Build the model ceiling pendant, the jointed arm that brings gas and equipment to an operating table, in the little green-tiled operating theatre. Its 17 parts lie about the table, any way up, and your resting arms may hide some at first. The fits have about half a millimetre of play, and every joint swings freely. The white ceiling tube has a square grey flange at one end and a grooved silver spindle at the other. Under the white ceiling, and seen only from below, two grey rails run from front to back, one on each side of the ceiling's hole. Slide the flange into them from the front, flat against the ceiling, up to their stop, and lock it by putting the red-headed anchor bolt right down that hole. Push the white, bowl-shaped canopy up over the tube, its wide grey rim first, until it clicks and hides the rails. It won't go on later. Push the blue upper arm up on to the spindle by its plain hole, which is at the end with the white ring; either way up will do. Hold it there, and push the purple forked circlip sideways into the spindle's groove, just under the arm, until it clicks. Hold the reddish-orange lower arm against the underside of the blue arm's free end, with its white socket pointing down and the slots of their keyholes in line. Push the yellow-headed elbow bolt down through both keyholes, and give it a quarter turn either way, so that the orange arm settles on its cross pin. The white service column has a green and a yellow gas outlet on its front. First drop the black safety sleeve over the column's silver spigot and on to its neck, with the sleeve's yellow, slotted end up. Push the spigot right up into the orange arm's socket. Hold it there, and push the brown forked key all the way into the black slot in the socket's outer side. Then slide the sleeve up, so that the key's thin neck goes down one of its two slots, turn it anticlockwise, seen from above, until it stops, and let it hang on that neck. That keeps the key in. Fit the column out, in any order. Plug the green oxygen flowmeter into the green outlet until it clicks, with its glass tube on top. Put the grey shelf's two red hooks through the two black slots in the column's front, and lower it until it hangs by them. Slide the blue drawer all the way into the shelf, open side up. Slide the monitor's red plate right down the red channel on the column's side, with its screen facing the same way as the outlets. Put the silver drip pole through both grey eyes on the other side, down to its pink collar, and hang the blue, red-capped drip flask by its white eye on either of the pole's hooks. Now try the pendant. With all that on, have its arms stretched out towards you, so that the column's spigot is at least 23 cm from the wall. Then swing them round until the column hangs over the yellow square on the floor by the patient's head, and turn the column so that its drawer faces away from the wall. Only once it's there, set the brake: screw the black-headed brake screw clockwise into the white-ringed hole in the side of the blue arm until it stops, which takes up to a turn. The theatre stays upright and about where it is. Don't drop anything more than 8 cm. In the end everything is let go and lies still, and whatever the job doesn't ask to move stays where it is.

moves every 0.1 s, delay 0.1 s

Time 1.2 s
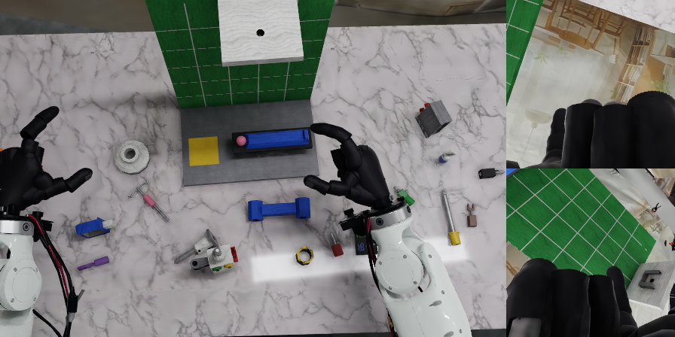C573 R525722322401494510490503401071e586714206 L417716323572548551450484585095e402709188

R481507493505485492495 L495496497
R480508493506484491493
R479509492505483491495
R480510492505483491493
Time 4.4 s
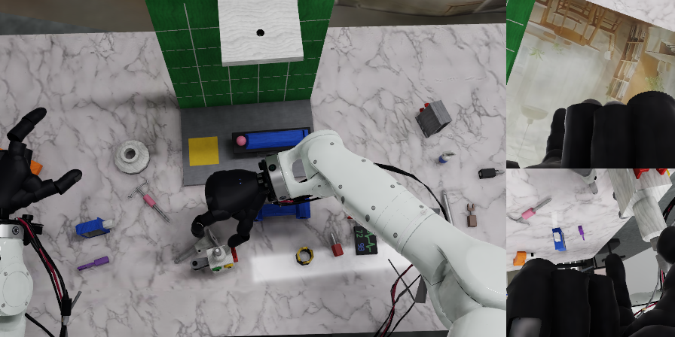C573 R484743293480565427596500474043e580690263 L416715322571548552449484585095e402709186

hold
R500507493
R500512487
R499513485
R499507491e504494502
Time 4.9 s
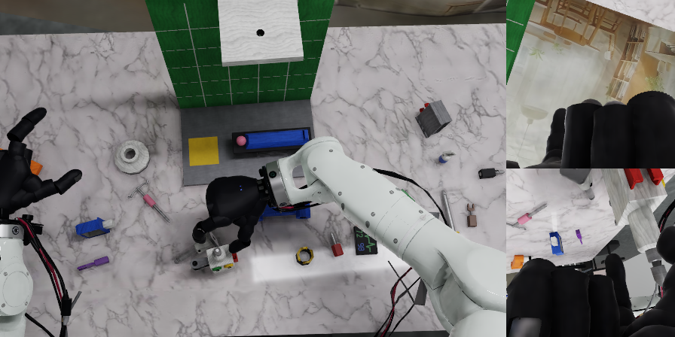C573 R485747289480565427597500474043e580691262 L416715322571548552449484585095e402709186

R499505493e504491504
R501507494
R501507493
R500506493
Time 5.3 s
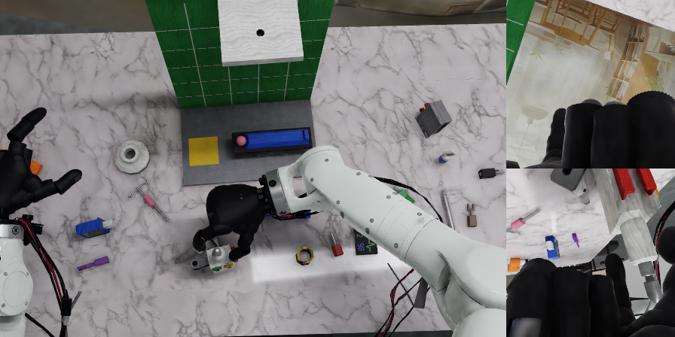C573 R485749287480565427597500474043e581690263 L416715322571548552449484585095e402709186

R499505494e503493503
R499505494e502491505
R501505495500500499500
R501504495
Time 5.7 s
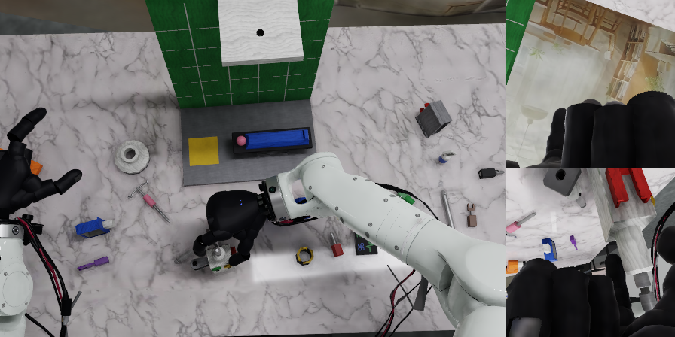C573 R485751285480565427597500474043e582689263 L416715322571548552449484585095e402709186

R499502497500501500460
R499501498499501500460
R500501499499500500483
R500501499500500500483
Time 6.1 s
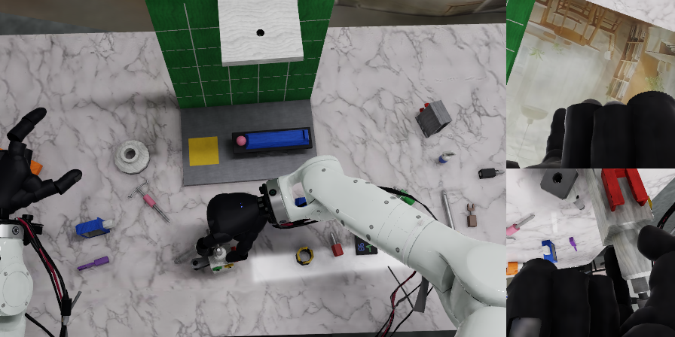C573 R485751284479564426596500473022e582688263 L416715322571548552449484585095e402709186

R500501499500500500483
hold
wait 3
R500489500
R500478500
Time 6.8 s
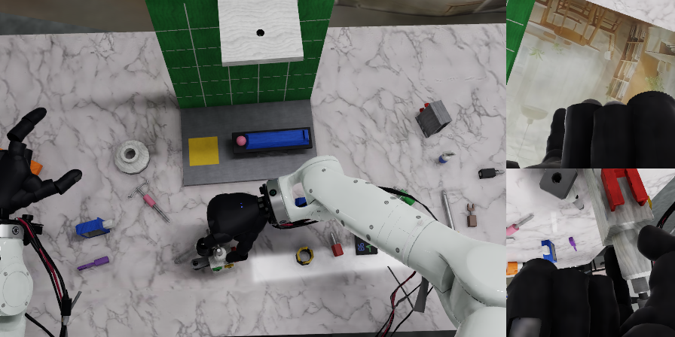C573 R485751284480564426596499473022e583687263 L416715322571548552449484585095e402709186

R499469501
R499468501
R499480501e506485505
R499491501e501491505
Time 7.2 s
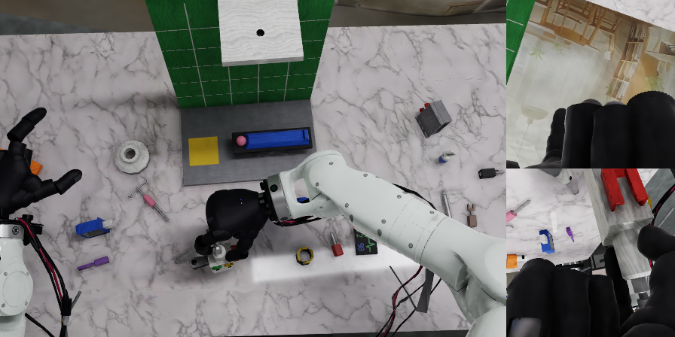C573 R485741284479564426596500473022e586684263 L416715322571548552449484585095e402709186

R500497500
R499497501
R499497502
R499497502
R499497501
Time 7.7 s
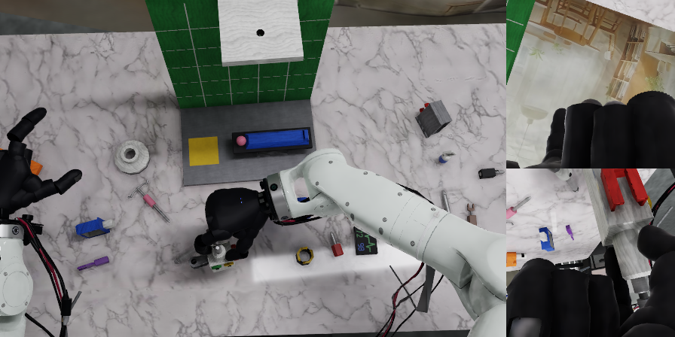C573 R485741284480565426596500473022e587682264 L416715322571548552449484585095e402709186

hold
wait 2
R490497500500508500490
R481494499500516500490
R479494496500518500490
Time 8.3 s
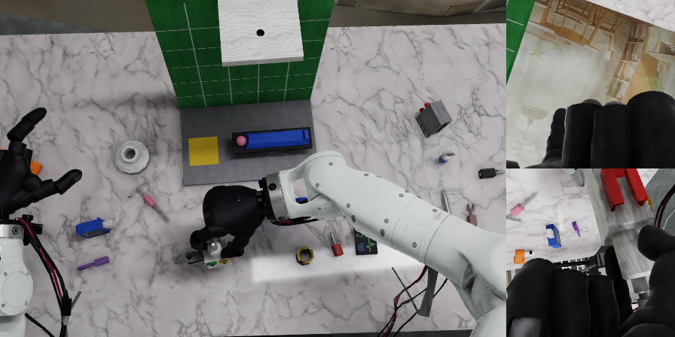C573 R481739285471565430592500461022e588682263 L416715322571548552449484585095e402709186

R479495496499518500490
R479497498499519500490
R480499499500519500490
R481500499499518501490
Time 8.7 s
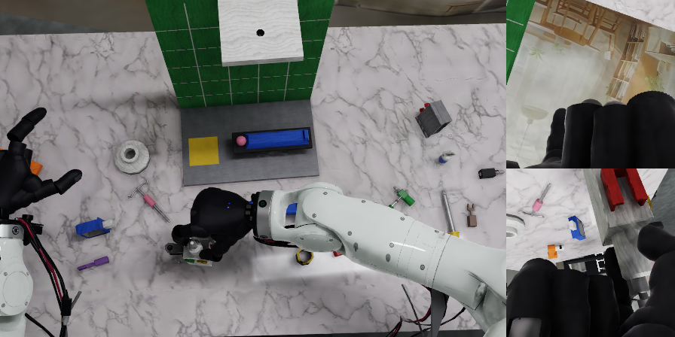C573 R472738286452565441578500437022e591685259 L416715322571548552449484585095e402709186

R480501501499518501490
R479502502499519500490
R478502502499519500490
R478503502500518501490
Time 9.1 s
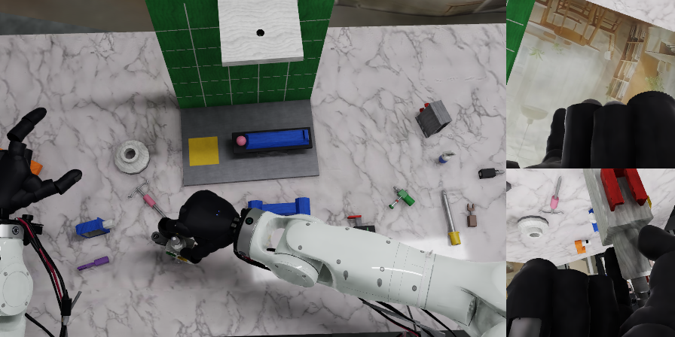C573 R465739288438565456557499418022e588691256 L416715322571548552449484585095e402709186

R478503503500518501490
R477504504499519500490
R476505505499519500490e470528491
R474506506500519501490e464530489
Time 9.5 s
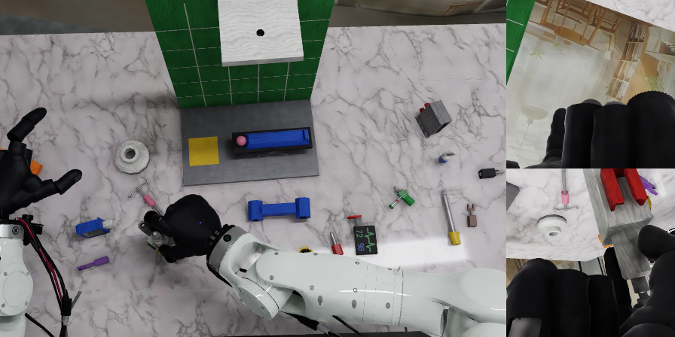C573 R455740291428565475532500405022e580699254 L416715322571548552449484585095e402709186

R475509507499518500490
R484506504499511500490
R490509503500507500490
R493513505500507500490
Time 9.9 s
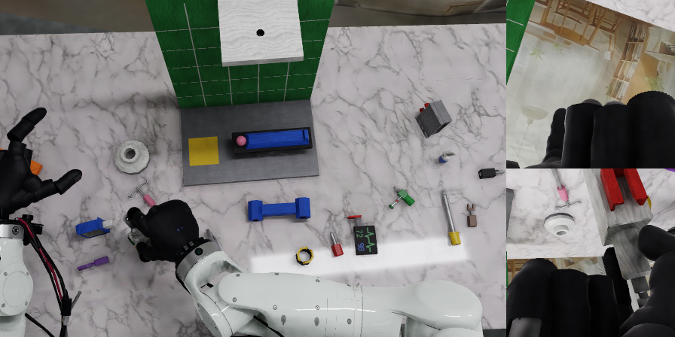C573 R448743293424564488515499401022e568707251 L416715322571548552449484585095e402709186

R491514502499506500490
R493512503500505499490e485513486
R496508503500504499490e489511487
R499509501
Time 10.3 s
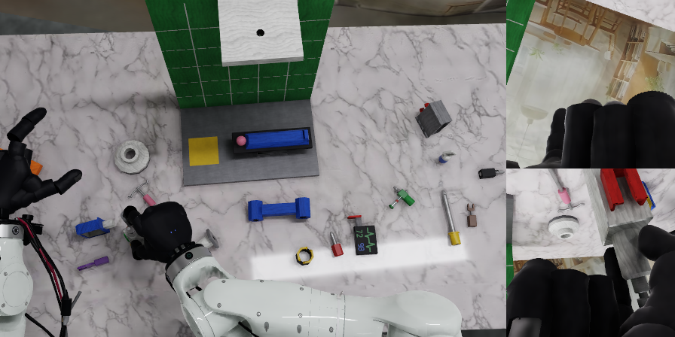C573 R445747294424564493508499400022e563711248 L416715322571548552449484585095e402709186

R501508501
R500508500
R500508500
R500507500
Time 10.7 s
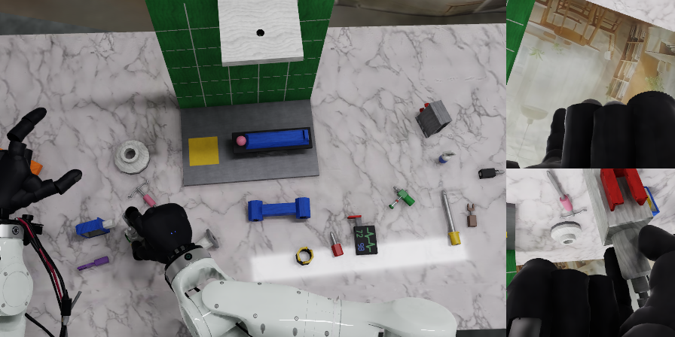C573 R445750294424564494507499400022e562713245 L416715322571548552449484585095e402709186

R500505500e499505492
Re499504492
hold
hold
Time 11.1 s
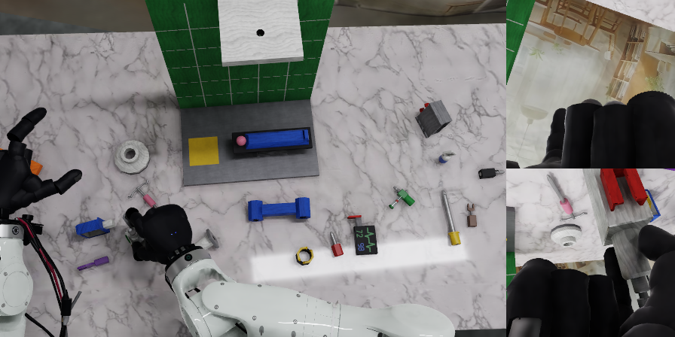C573 R445751294424564494507499400022e562714244 L416715322571548552449484585095e402709186

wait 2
R500500500500500500522
R500500500500500500522
R500500500500500500514
hold
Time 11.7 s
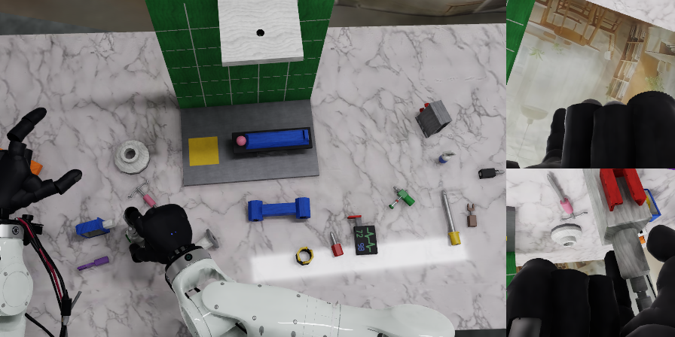C573 R445751294424564494507499400035e562714244 L416715322571548552449484585095e402709186

hold
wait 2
R505496501
R510492503
R520483508
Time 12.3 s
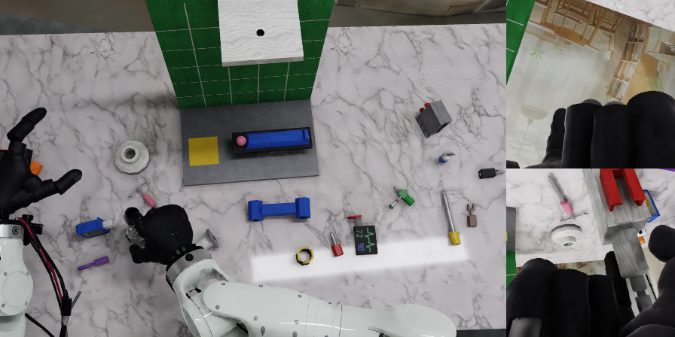C573 R447750294424565493507499400035e564713244 L416715322571548552449484585095e402709186

R526476511
R518482509
R505491504e505500496
Re500503495
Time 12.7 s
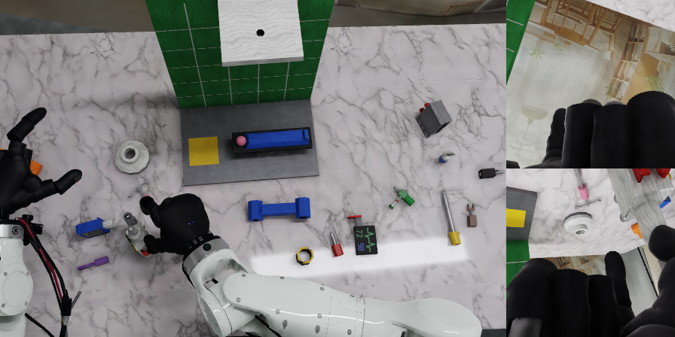C573 R453744297424565494507499400035e570711245 L416715322571548552449484585095e402709186

hold
hold
hold
R511501501502498493500
R523503502505496486500
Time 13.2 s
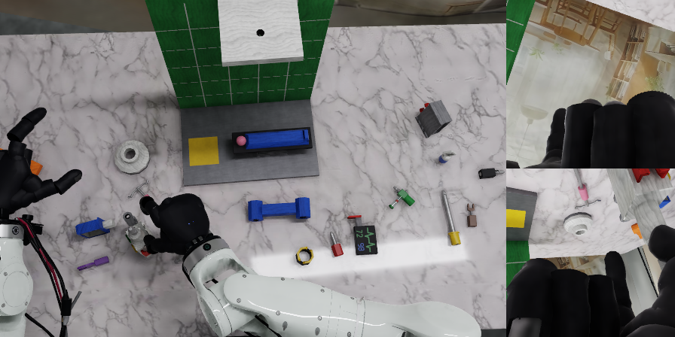C573 R454744297426567493508499400035e571709246 L416715322571548552449484585095e402709186

R527504504506495483500
R524504502506494483500
R521505500506494483500e510486512
R519506499506495482500e506489509
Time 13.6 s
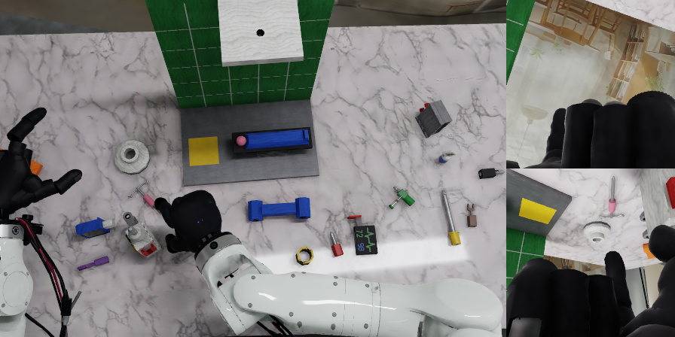C573 R465746298445584496516506401035e576702254 L416715322571548552449484585095e402709186

R515508496504495483500
R514507498505495483500
R514508498506495483500
R511507497506495483500e495494509
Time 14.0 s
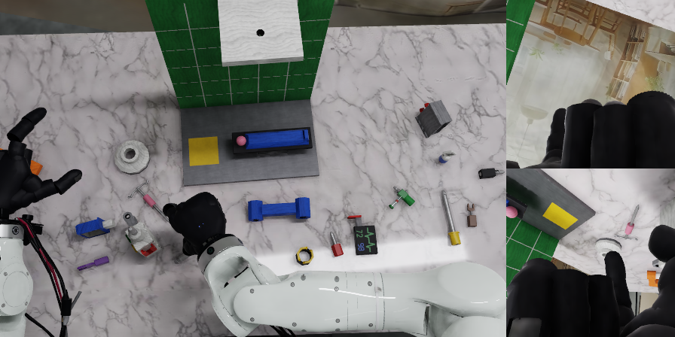C573 R471750297467595499524508403035e576698259 L416715322571548552449484585095e402709186

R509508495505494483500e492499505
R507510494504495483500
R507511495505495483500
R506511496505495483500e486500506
